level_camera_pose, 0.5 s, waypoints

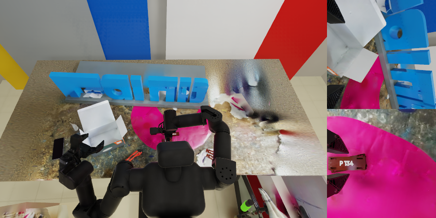R 42 1294 484, 0 100 0, -7 0 100, 37. L -396 1021 397, 29 57 77, 92 4 -38, 103. Camera 1326, 1 86 51, 100 -1 0
R510823371500600500493500600037 L401755349529557577592504462103

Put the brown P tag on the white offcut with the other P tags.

R510825371500600500493500600038
